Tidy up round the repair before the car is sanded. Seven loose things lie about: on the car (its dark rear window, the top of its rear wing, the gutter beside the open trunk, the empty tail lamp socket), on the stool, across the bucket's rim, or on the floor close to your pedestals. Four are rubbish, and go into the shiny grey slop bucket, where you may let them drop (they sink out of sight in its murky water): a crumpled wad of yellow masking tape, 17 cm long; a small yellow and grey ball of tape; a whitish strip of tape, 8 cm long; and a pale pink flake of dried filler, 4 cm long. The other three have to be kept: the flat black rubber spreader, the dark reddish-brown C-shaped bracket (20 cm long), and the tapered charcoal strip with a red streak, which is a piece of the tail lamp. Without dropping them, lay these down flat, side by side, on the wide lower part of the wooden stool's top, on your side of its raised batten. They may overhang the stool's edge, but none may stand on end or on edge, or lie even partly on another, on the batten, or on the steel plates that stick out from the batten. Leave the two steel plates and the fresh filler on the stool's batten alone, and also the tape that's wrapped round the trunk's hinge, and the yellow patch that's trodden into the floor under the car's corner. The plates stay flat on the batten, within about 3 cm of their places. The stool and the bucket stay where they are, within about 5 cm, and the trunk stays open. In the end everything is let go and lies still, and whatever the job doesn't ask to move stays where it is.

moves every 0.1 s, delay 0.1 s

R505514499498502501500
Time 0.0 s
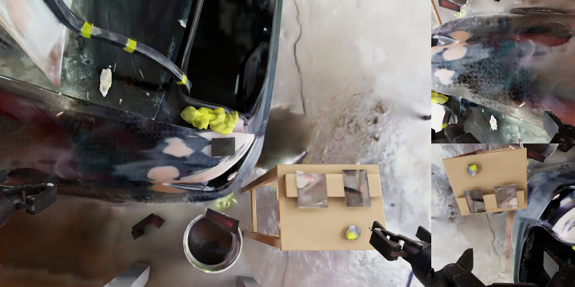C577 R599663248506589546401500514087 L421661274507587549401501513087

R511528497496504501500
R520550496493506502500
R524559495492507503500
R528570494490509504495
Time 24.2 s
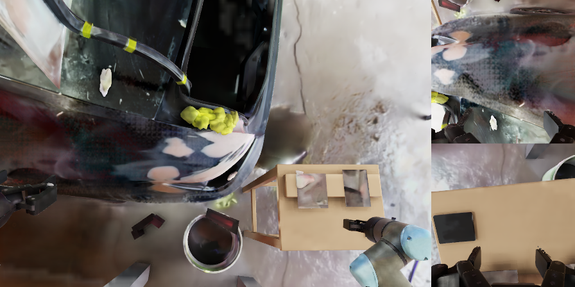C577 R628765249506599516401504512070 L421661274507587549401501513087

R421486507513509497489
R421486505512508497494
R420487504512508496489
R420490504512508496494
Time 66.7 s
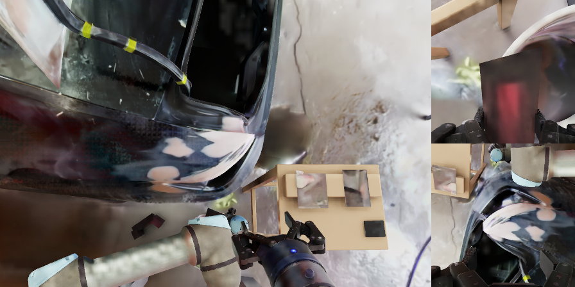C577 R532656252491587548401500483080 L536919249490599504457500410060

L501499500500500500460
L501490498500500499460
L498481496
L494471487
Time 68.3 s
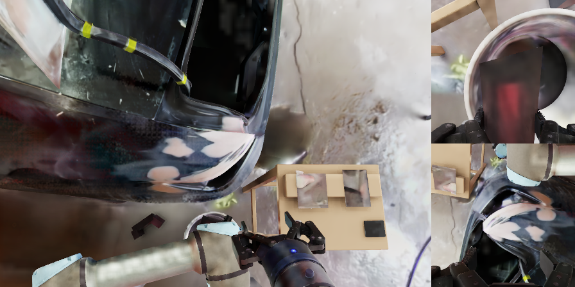C577 R532656252491587548401500483080 L530905240491599504457500410060

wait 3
L496485499
L492471498500502501490
L485449493500506500490
L482440490500510500490
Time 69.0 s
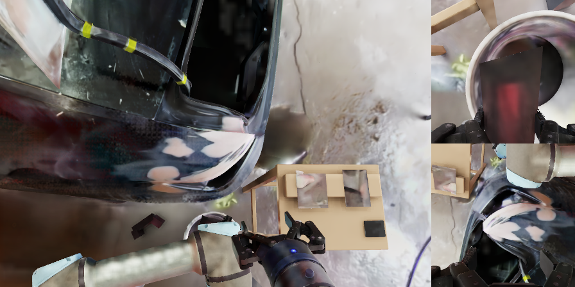C577 R532656252491587548401500483080 L528896239491599504454499411060

L477429486500511500490
L477427485501510500490
L475426483501509500490
L476426482500508500490
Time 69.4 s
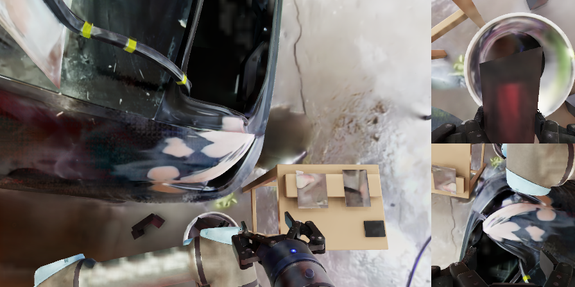C577 R532656252491587548401500483080 L521874235491599506445500417060

L476426482500508500490
L477425482500509500490
L479424484500510500490
L483423486500511500490
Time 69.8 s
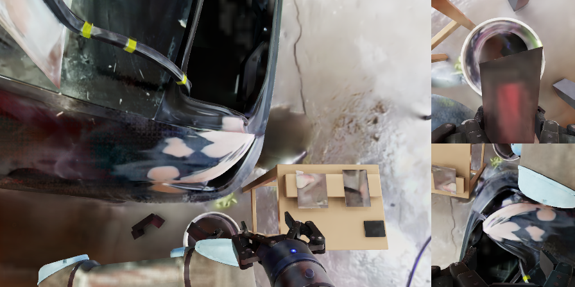C577 R532656252491587548401500483080 L511843228492599507435500424060

L490422489500511500490
L495422491500512500490
L506421496500513500490
L512422499500514500490
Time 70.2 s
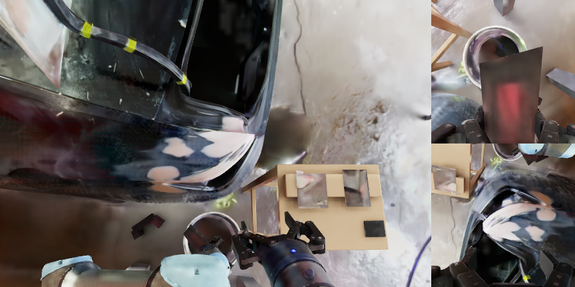C577 R532656252491587548401500483080 L509819224493599507426500433060

L524425506500514500490
L531429510500514500490
L543435516500513500490
L548440518500513500490
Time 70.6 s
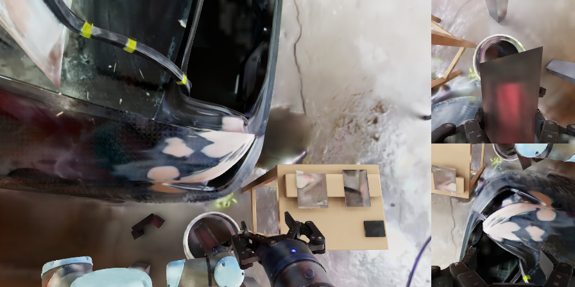C577 R532656252491587548401500483080 L520789227495599509414500449060

L556448519500512500490
L560452518500512500490
L566460515500512500490
L569465513500513500490
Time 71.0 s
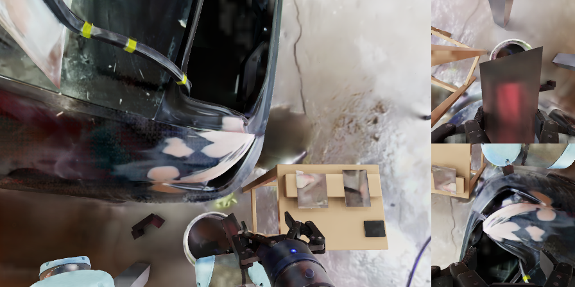C577 R532656252491587548401500483080 L539773232496600509408500460060

L573475510500512501490
L575480508501512501490
L577488505501511501490
L577493503500512500490
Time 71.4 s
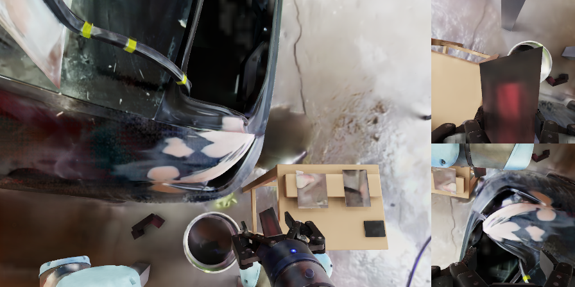C577 R532656252491587548401500483080 L569762235498599510403500477060

L578499501500511500490
L579502500500511500490
L579505499500511501490
L579505499500511501490
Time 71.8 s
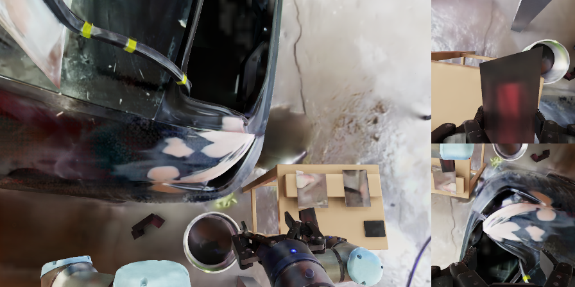C577 R532656252491587548401500483080 L595761235499599510401501488060

L576507499500511501490
L575509498500510501490
L558519499500508501490
L545528499500507501490
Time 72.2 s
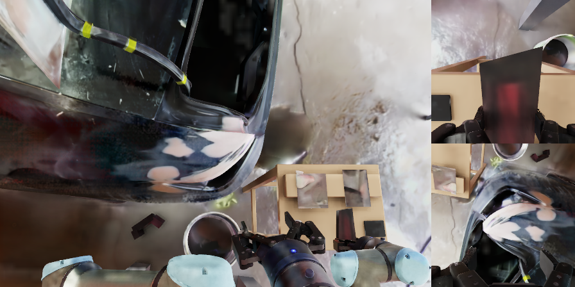C577 R532656252491587548401500483080 L625763234501599510400500503060

L520538500500504501490
L510541500
L499535500
L499528500
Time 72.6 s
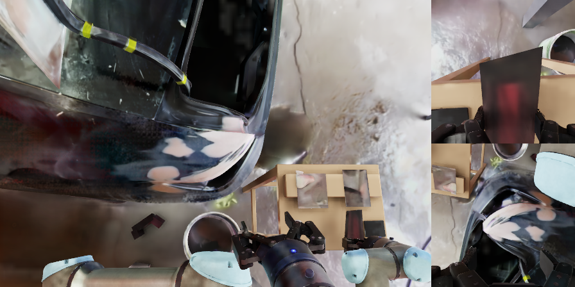C577 R532656252491587548401500483080 L631773234501599510400500506060

L498520500
L498519500
L498513500
L498509500
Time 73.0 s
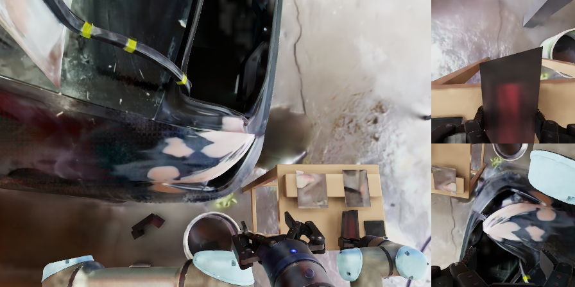C577 R532656252491587548401500483080 L631779234501599510400500506060

L498505500
L499505500
L499504500
L499504500
L499503500
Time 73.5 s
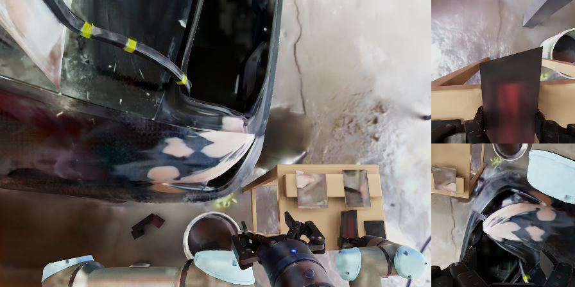C577 R532656252491587548401500483080 L631781234500599510400500506060

L499502500
hold
hold
hold
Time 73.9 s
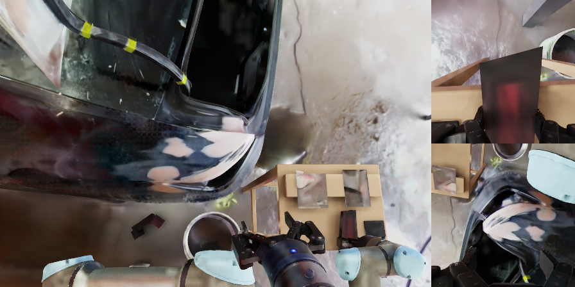C577 R532656252491587548401500483080 L630781234500599510400499506060

hold
L500502500
L500503500
L500503500500500500516
L500502500500500500516
L500501500500500500516
L500501500500500500510
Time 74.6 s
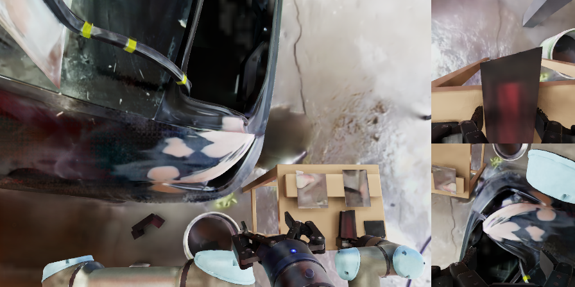C577 R532656252491587548401500483080 L631782234500599510400500506071

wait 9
L500488499
L500476499
L500467498
L502465499
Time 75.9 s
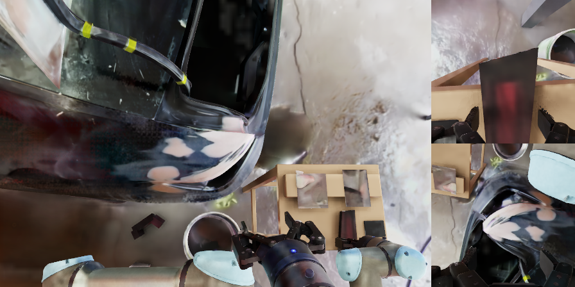C577 R532656252491587548401500483080 L630778234499599510400499506076

L502478499
L502487500
L501495500
L501496500
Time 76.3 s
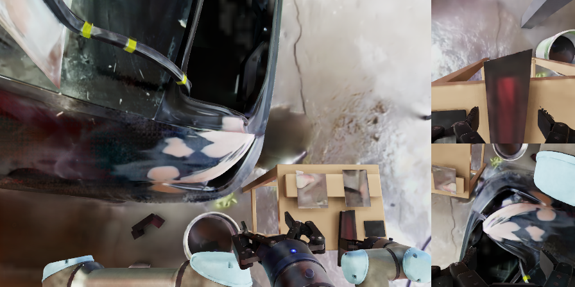C577 R532656252491587548401500483080 L630772233500599510400499506076

L501496500
L501497500
L501497500
L501498500
